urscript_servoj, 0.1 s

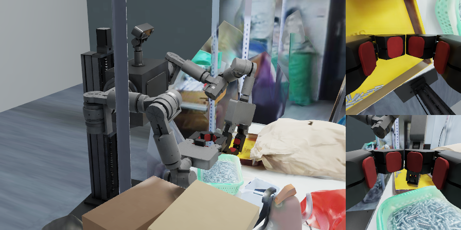R joints 1 83 -81 -77 88 -83 15, 462 -18 153, 12 99 3, 99 -12 -1, 1. L joints -156 -100 138 -64 -62 104 -36, 512 65 4, -14 -33 -93, -42 -84 36, 1. Torso joints 379. Base. Head 0 30. Camera 886 -1708 884, -33 88 -34, 94 35 0
servoj([0.0251, 1.4494, -1.4224, -1.3393, 1.5396, -1.4516, 0.2597]) # right
rq_move(252) # right
servoj([-2.7256, -1.7433, 2.4009, -1.1205, -1.0873, 1.8142, -0.6361]) # left
rq_move(252) # left
set_torso([0.379])
set_base([0.000, 0.000, 0.0000])
set_head([0.0000, 0.5234])

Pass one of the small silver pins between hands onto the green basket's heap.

rq_move(255) # right
servoj([-2.7302, -1.7460, 2.4007, -1.1123, -1.0908, 1.8158, -0.6356]) # left
rq_move(255) # left
set_base([0.000, 0.000, -0.0006])
